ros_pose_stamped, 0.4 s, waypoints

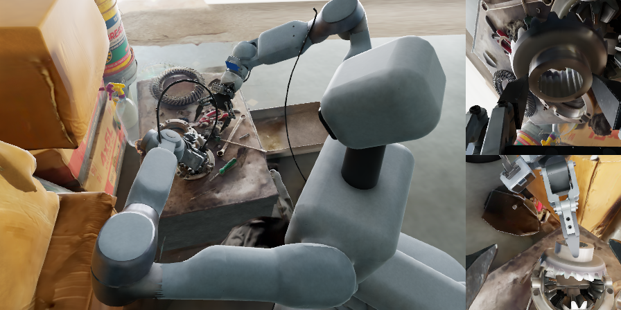R 479 -156 249, 3 91 -42, 100 0 6, 101. L 517 -100 179, 23 -62 -75, 14 79 -60, 57. Camera 61 430 1016, 29 -54 -79, -88 -48 0
right_pose: {position: {x: 0.4790, y: -0.1556, z: 0.2488}, orientation: {x: -0.585, y: -0.607, z: -0.398, w: 0.362}}
right_gripper: {position: 0.1010}
left_pose: {position: {x: 0.5168, y: -0.0996, z: 0.1790}, orientation: {x: 0.031, y: 0.936, z: -0.324, w: 0.131}}
left_gripper: {position: 0.0568}

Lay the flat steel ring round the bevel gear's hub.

right_pose: {position: {x: 0.4837, y: -0.1639, z: 0.2498}, orientation: {x: -0.586, y: -0.605, z: -0.400, w: 0.361}}
right_gripper: {position: 0.1014}
left_pose: {position: {x: 0.5291, y: -0.1037, z: 0.1774}, orientation: {x: 0.071, y: 0.958, z: -0.232, w: 0.152}}
left_gripper: {position: 0.0151}
